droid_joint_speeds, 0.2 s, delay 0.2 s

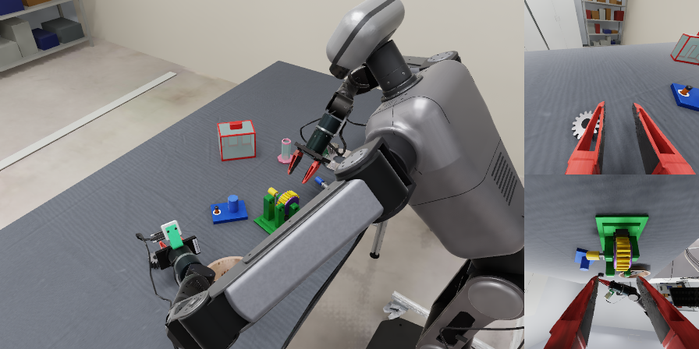R joints 16 135 -35 135 59 29, 292 -56 139, 17 62 -76, -96 28 0, 54. L joints 4 117 -74 -33 -27 55, 484 301 60, 83 -45 -33, -47 -88 4, 34. Camera -140 808 906, 42 -66 -63, -84 -54 0

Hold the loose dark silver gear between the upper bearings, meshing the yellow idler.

[0.00, 0.00, 0.00, 0.00, 0.00, 0.00, 0.39, 0.10, -0.09, -0.28, 0.21, -0.14, -0.27, 0.61]
